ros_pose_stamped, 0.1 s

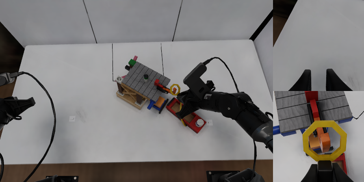R 280 -149 208, 45 41 -80, 68 -73 0, 14. L 238 378 313, 66 21 -72, 30 -95 0, 15. Camera 1 4 861, 43 1 -90, -3 -100 -2
right_pose: {position: {x: 0.2801, y: -0.1487, z: 0.2078}, orientation: {x: -0.882, y: -0.346, z: -0.298, w: 0.115}}
right_gripper: {position: 0.0136}
left_pose: {position: {x: 0.2378, y: 0.3781, z: 0.3135}, orientation: {x: -0.917, y: -0.141, z: -0.369, w: 0.056}}
left_gripper: {position: 0.0153}

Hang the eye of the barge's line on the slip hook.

right_pose: {position: {x: 0.2823, y: -0.1469, z: 0.2005}, orientation: {x: -0.884, y: -0.344, z: -0.295, w: 0.117}}
right_gripper: {position: 0.0001}
left_pose: {position: {x: 0.2378, y: 0.3779, z: 0.3133}, orientation: {x: -0.917, y: -0.141, z: -0.368, w: 0.055}}
